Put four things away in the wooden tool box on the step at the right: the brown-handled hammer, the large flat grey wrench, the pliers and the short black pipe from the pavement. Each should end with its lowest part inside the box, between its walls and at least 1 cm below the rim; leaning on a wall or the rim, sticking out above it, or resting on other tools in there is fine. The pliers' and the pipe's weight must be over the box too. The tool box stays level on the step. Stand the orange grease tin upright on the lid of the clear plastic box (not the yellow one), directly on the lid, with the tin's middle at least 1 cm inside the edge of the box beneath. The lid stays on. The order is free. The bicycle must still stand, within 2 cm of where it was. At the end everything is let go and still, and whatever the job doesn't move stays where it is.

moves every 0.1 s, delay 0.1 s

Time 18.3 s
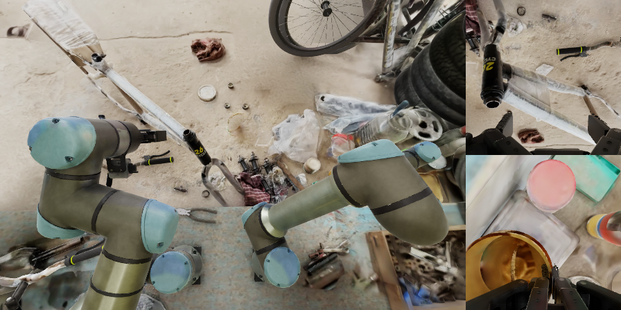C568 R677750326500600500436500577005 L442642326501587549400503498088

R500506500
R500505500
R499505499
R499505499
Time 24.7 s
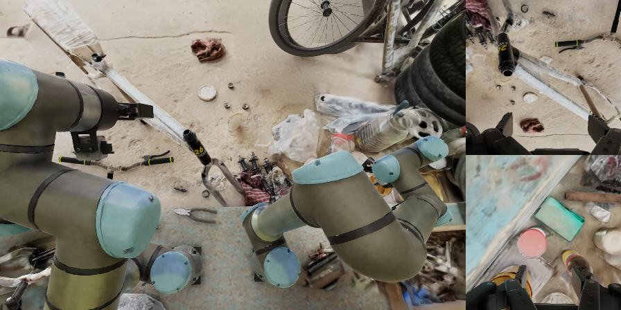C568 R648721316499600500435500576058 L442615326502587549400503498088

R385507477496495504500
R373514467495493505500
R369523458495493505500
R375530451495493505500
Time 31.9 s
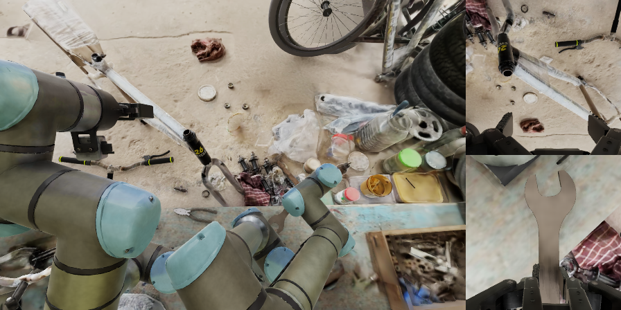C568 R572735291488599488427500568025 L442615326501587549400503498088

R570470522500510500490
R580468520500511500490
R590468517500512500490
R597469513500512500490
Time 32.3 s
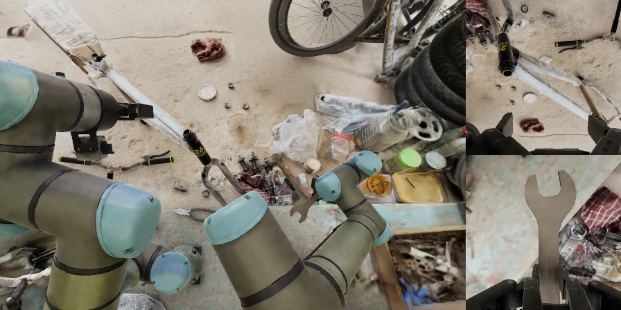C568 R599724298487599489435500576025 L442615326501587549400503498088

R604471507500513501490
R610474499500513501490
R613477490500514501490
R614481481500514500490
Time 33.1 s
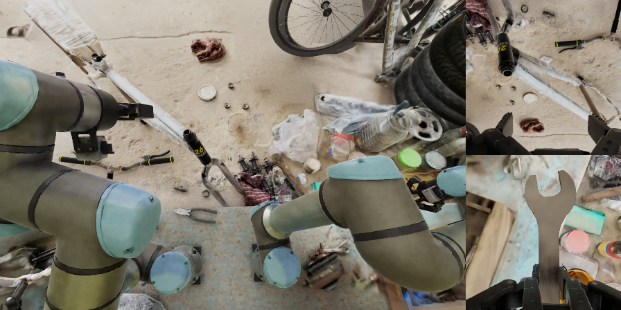C568 R678708289484599494465500594025 L442615326501587549400503498088

R590503446500512500490
R581506443500512501490
R571508442500511501490
R561510444500510500490
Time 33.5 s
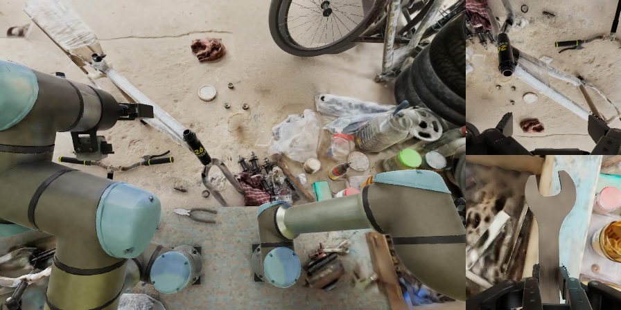C568 R710709269483599497480500598025 L442615326501587549400503498088

R551511447500509500490
R541510453500508500490
R531509461500506501490
R521508471500504500490
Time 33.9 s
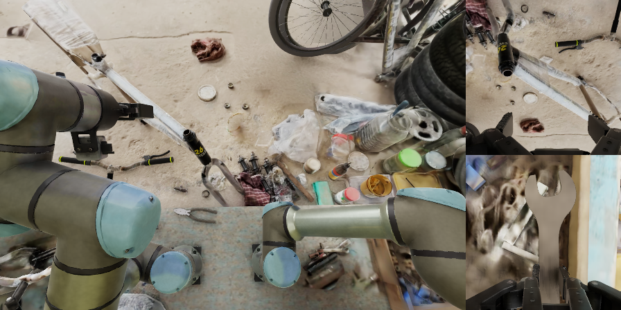C568 R727712250483599498491500600025 L442615326501587549400503498088

R513506482
R505503492
R502501498
hold
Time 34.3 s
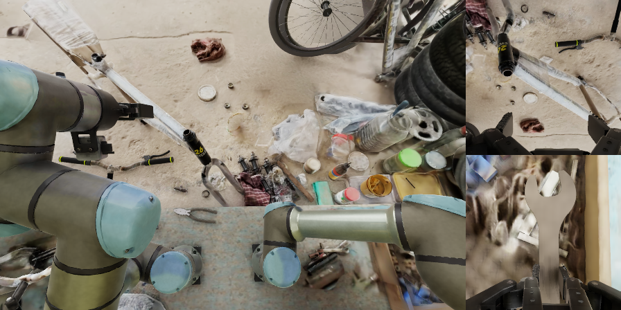C568 R732714244483599499493500600025 L442615326501587549400503498088

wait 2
R500507500
R500513500
R500517500
R500516500
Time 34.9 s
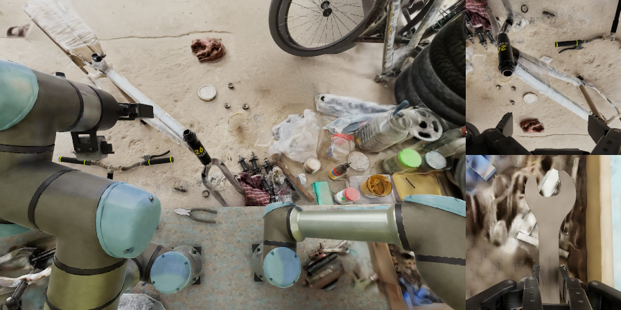C568 R732716244483599499493500600025 L442615326501587549400503498088

R500514500
R500513500
R500511500
R500510500
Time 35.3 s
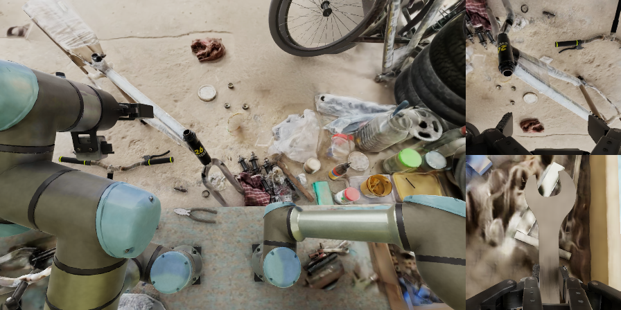C568 R732721244483599499493500600025 L442615326501587549400503498088

R501509500
R500509500
R500508500
R500508500
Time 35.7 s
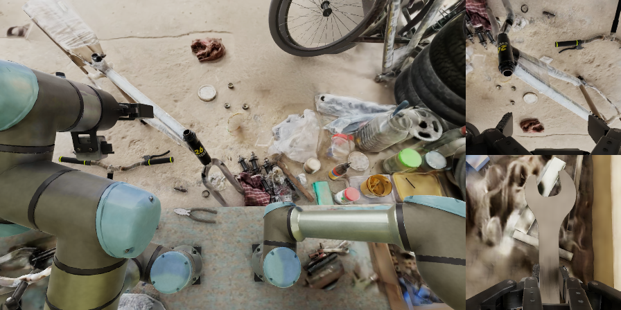C568 R732724244483599499493500600025 L442615326501587549400503498088

R501507500
R500507500
R500505500
R500505500
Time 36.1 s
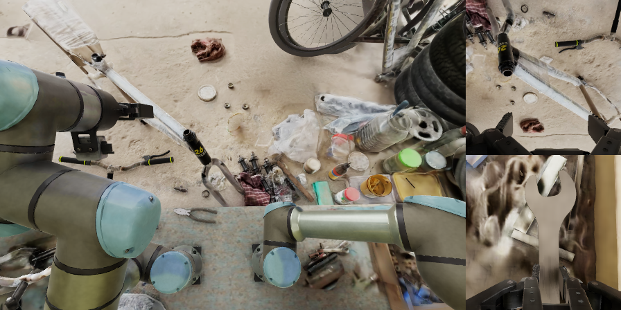C568 R732726244483599499493500600025 L442615326501587549400503498088

R501504500
R500505500
R500505500
R500504500
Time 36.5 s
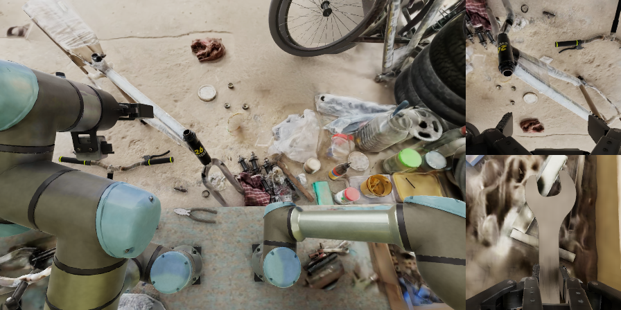C568 R732728244483599499493500600025 L442615326501587549400503498088

R501503500
R500503500
R500504500
R500504500
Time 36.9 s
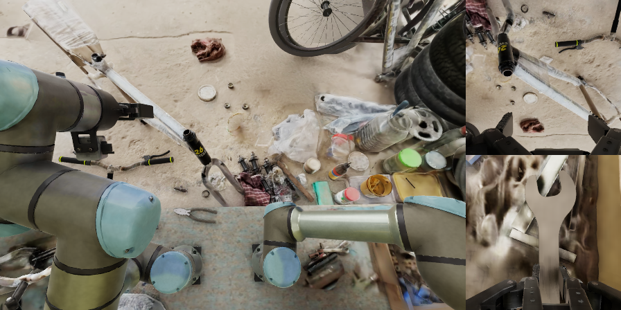C568 R732729244483599499493500600025 L442615326501587549400503498088

R501503500
R500504500
R500504500
R500504500
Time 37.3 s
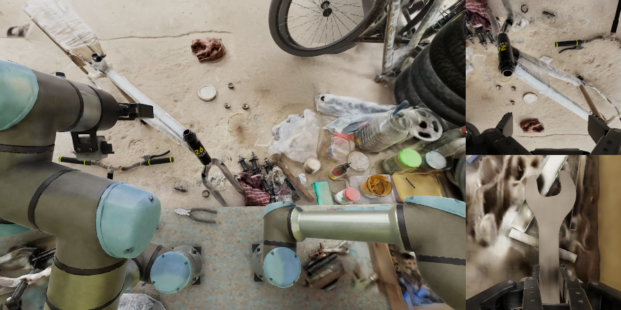C568 R732730244483599499493500600025 L442615326501587549400503498088

R500503500
hold
hold
hold
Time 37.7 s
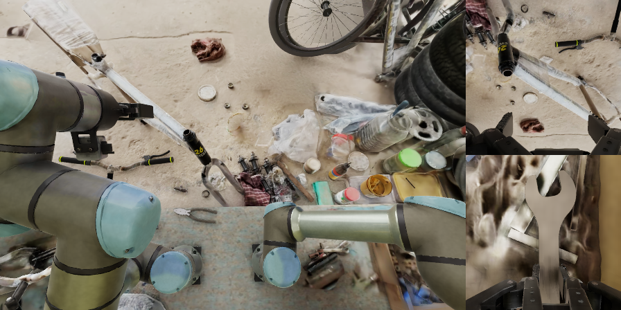C568 R732731244483599499493500600025 L442615326501587549400503498088

hold
R501500500500501500533
R500500500500501500533
R500499500500501500533
R500498500500500500525
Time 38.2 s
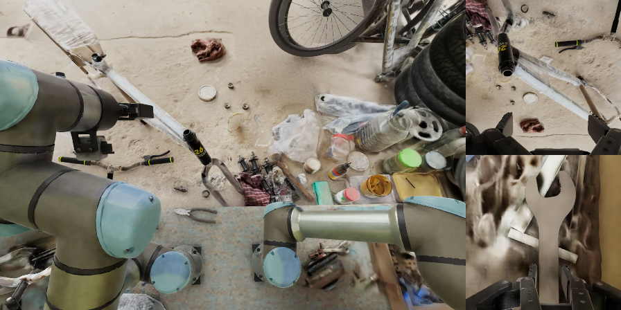C568 R732731244483598499494500600039 L442615326501587549400503498088

R501491500500500500513
R501485500
R500481500
R500480500
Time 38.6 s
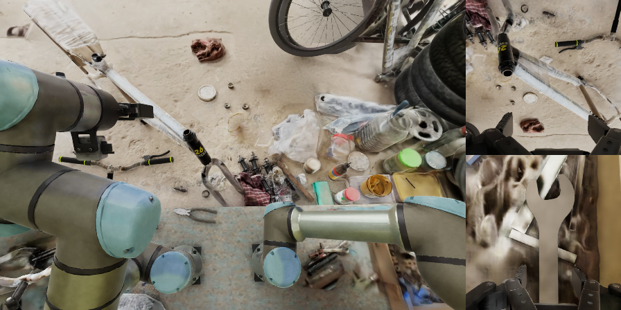C568 R732728244482598499494500600058 L442615326501587549400503498088

R500480500
R501485500
R501485500
R501483500
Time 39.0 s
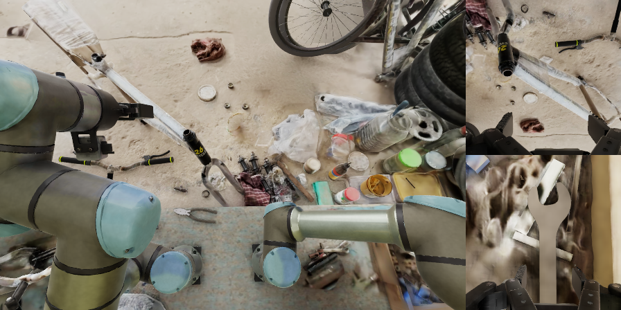C568 R732723244482598499494500600058 L442615326501587549400503498088

R501480500
R500480500
R500480500
R500484500
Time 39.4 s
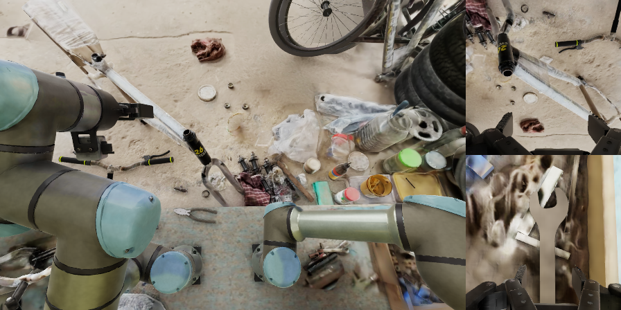C568 R732718244482598499494500600058 L442615326501587549400503498088

R501490500
R501496500
R501497500
R500497500
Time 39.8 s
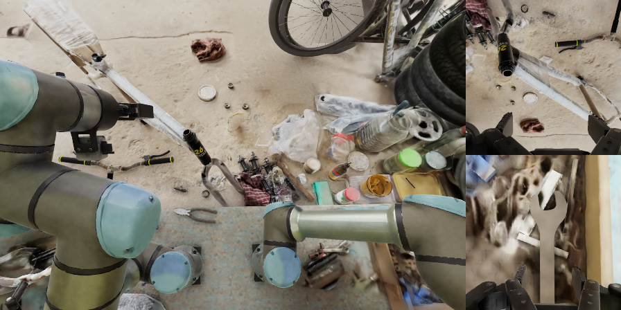C568 R732715244482598499494500600058 L442615326501587549400503498088

R500498500
R500498500
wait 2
R495495511500498500500
R480484541500492500500
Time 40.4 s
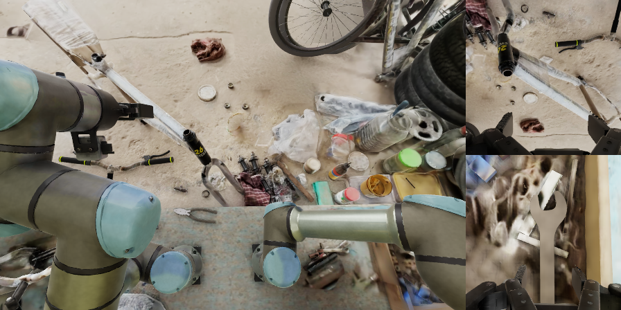C568 R732714244483598499494500600058 L442615326501587549400503498088

R454469583500483500500
R424457617500475500500
R443469582500482500500
R423468587500479500500
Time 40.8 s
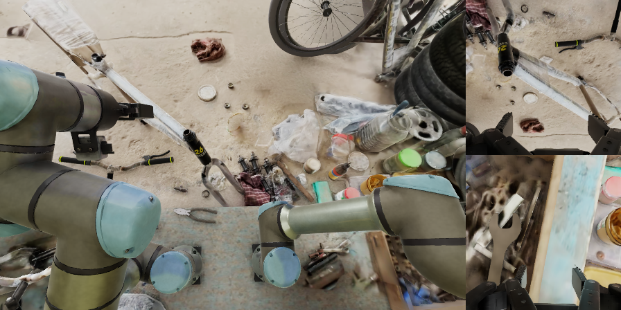C568 R715703273483599496473500596058 L442615326501587549400503498088

R396466595500474500500
R405470584500477500500
R398473569500477500500
R381478562500474500500
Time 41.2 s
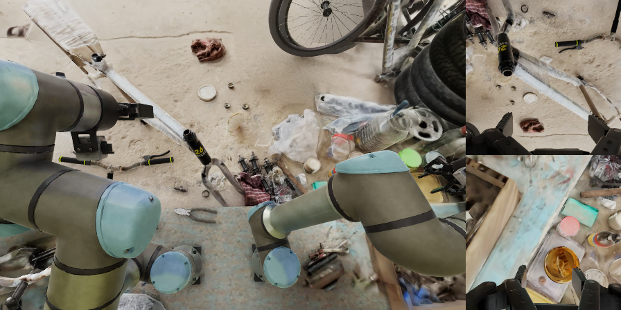C568 R684692303485599491448500586058 L442615326501587549400503498088

R393481554500476500500
R403487535500479500500
R405492524499480500500
R387492524500477500500
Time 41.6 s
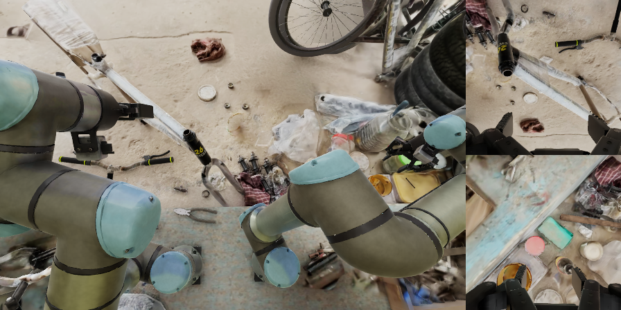C568 R646685321488599488426500567058 L442615326501587549400503498088

R429496510500485500500
R469500503500493501500
R493501501
R500502499
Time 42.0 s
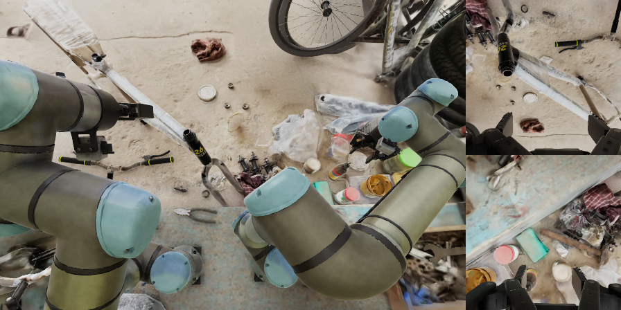C568 R622683326491599486415500553058 L442615326501587549400503498088

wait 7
R495501502
R484504508500497500500
R466508517501492499500
R447511524501487499500
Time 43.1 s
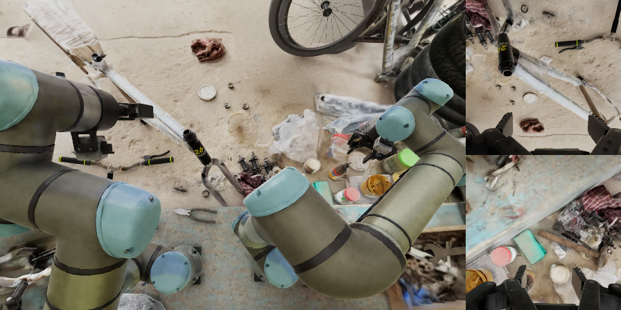C568 R619685327490598485414499551058 L442615326501587549400503498088

R429514527502483499500
R413517526501480499500
R399520521502477499500
R388523513502475500500
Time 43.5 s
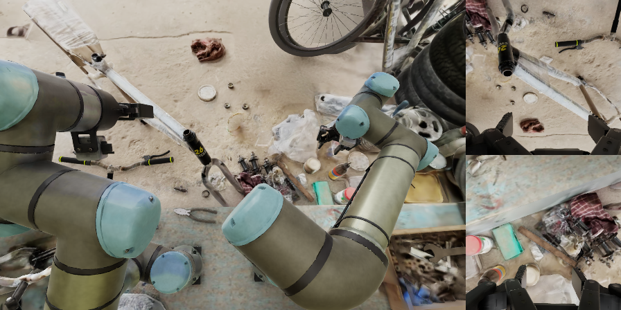C568 R592691337494599485405499532058 L442615326501587549400503498088

R381526501503473500500
R378527489503471500500
R378528474503470500500
R382529461502469500500
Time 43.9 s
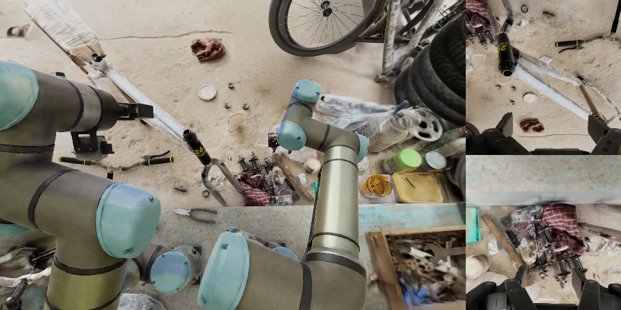C568 R549701337499599487400499497058 L442615326501587549400503498088

R389531448502470500500
R400530438502470501500
R414529430502472501500
R428527427502473501500
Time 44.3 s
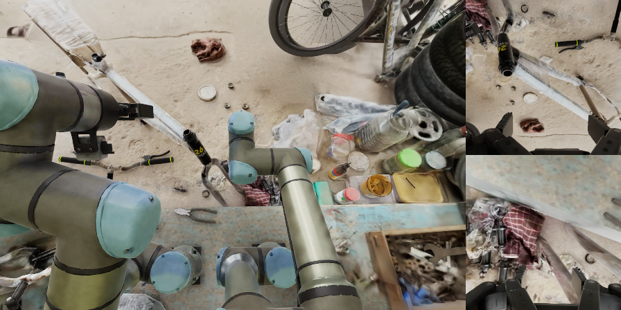C568 R510712318503599489408499460058 L442615326501587549400503498088

R442526427502475501500
R455524431502477501500
R466521438501480502500
R476516449501484501500
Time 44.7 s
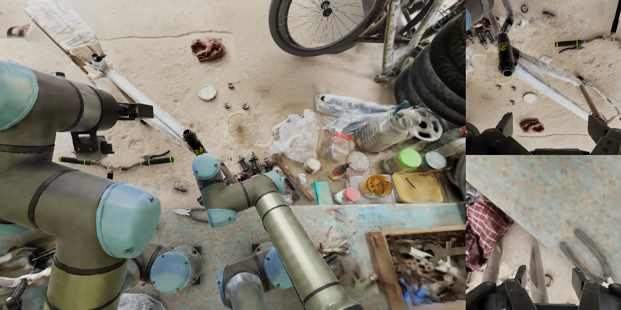C568 R489722292505600492425499434058 L442615326501587549400503498088

R485511462501489501500
R492507477501493500500
R497503490
R499500498
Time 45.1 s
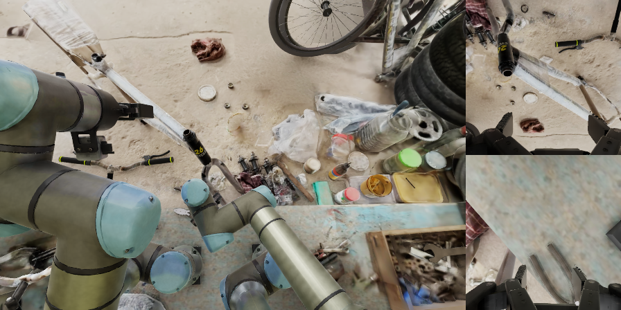C568 R484726280505600494435499424058 L442615326501587549400503498088

hold
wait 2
R492502503501496501500
R473510510501485503500
R448522516502471504500
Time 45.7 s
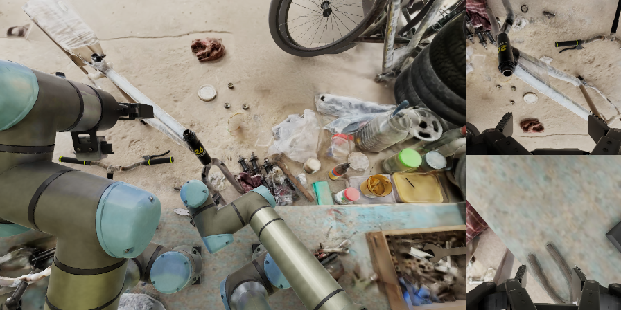C568 R482726280505600494437499422058 L442615326501587549400503498088

R432533515503462505500
R432537508504463504500
R450529502503474503500
R475514500501487502500
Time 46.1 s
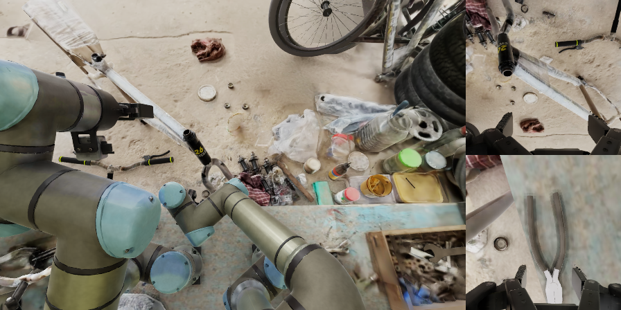C568 R460737284501600499475500403058 L442615326501587549400503498088

R494503500500497501500
hold
hold
hold
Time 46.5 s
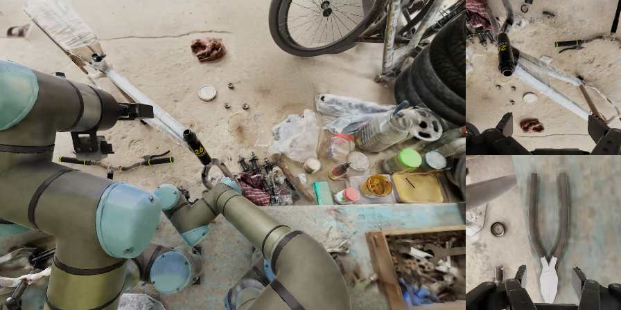C568 R456740284500600500482500402058 L442615326501587549400503498088

hold
R499503500
R499506499500498500500
R499509499
R499508499
R499507500500499500500
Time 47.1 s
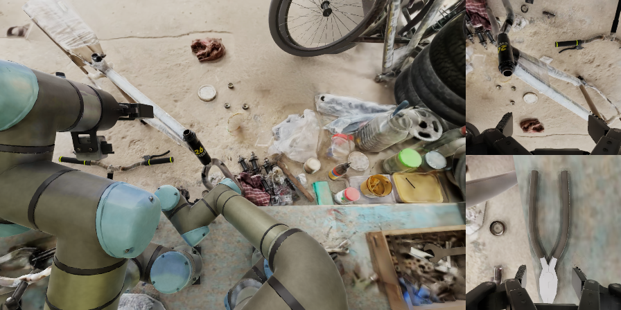C568 R456741284500600500483500401058 L442615326501587549400503498088

R499505499
R500505499
R500505499
R500506500
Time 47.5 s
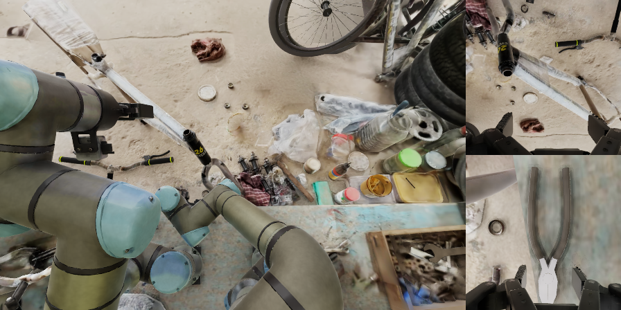C568 R456743284500600500484500401058 L442615326501587549400503498088

R500505500
R500505500
R500504500
R500504500
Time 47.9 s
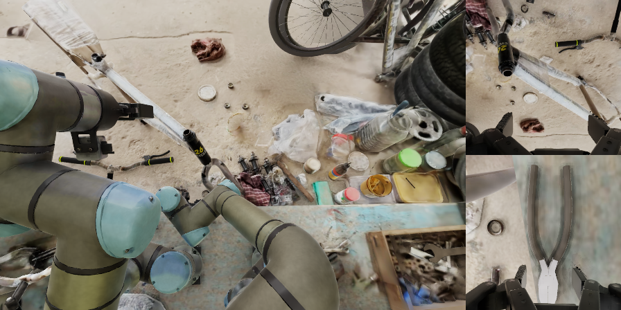C568 R456745284500600500484500401058 L442615326501587549400503498088

R500504500
R501504500
R500504500
R500504500
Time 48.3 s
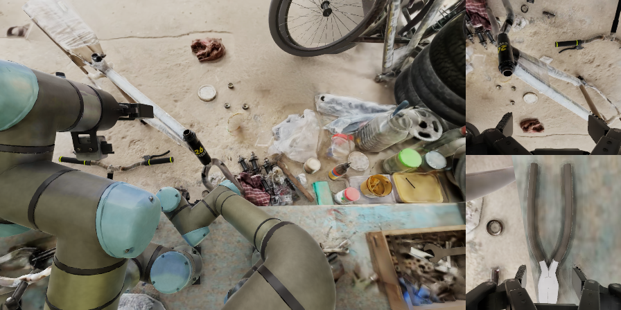C568 R456746284500600500484500401058 L442615326501587549400503498088

R500504500
R500503500
R500503500
R500504500
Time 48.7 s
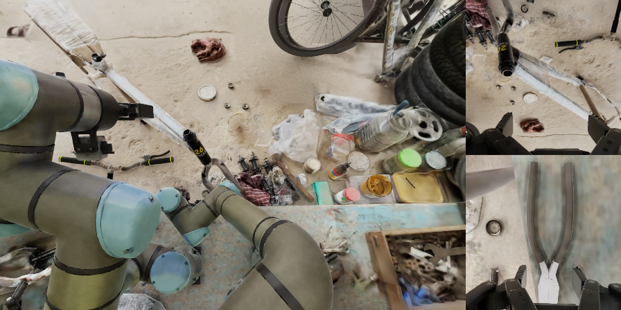C568 R456747284500600500484500401058 L442615326501587549400503498088

R500504500
R500503500
hold
hold
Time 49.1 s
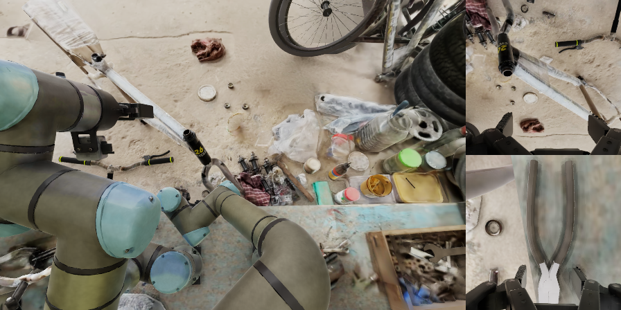C568 R456748284500600500484500401058 L442615326501587549400503498088

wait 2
R500500500500500500460
R500500500500500500460
R500500500500500500460
R500500500500500500460
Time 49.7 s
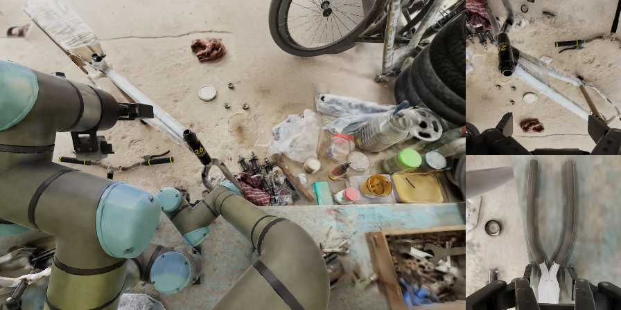C568 R456748284500600500484500401035 L442615326501587549400503498088

R500500500500500500473
R500500500500500500476
R500500500500500500476
R500500500500500500476
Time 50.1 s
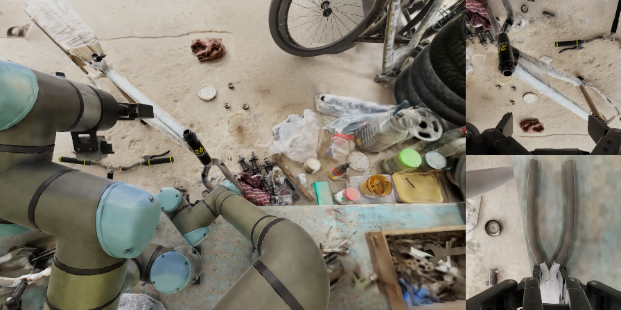C568 R456748284500600500484500401024 L442615326501587549400503498088

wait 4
R500494500
R500488500
R500483500
R499482501
R499482501
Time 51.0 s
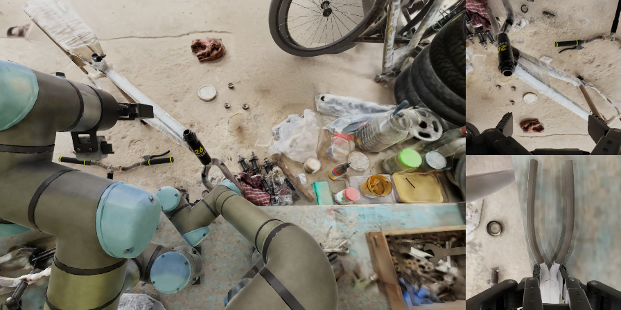C568 R456744284500600500484500401024 L442615326501587549400503498088

R499483501
R499489501
R499494501
R499498501
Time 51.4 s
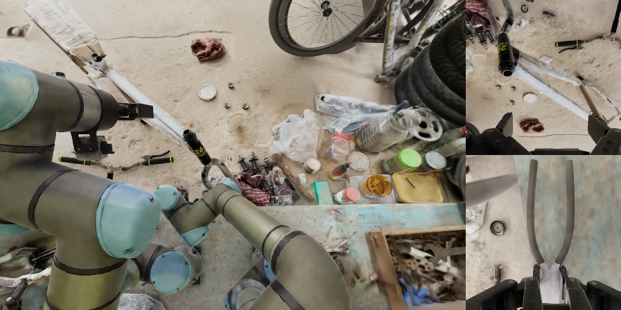C568 R456739284500600500484500401024 L442615326501587549400503498088

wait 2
R507492502
R525477506500502500490
R548461506500504500490
R562454502499506500490
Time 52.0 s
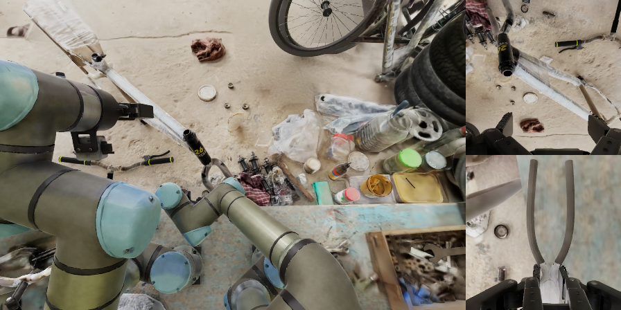C568 R461734285500600500483500401024 L442615326501587549400503498088

R560460495499505500490
R543474493499504500490
R520489495
R505498498
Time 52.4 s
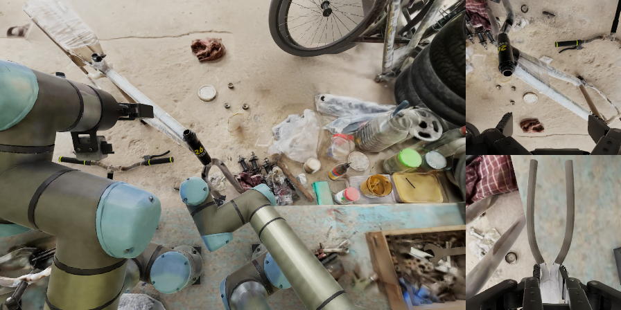C568 R480721284500600499477499403024 L442615326501587549400503498088

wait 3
R502500502
R508496508
R518491517500501500490
R528484525500503500490
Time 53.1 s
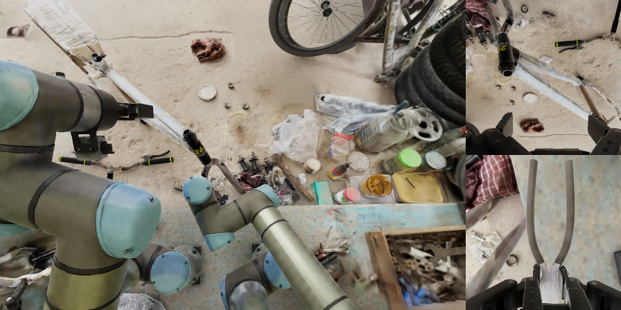C568 R482721285500600499477499403024 L442615326501587549400503498088

R538479530501504500490
R546475532501504500490
R555471531501504500490
R561469528500505500490
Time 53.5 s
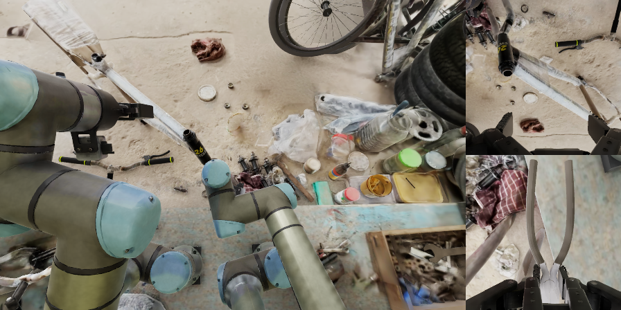C568 R496713295500600499472499404024 L442615326501587549400503498088

R566468521500506500490
R568468514500506500490
R567468506500505500490
R564469499500505500490
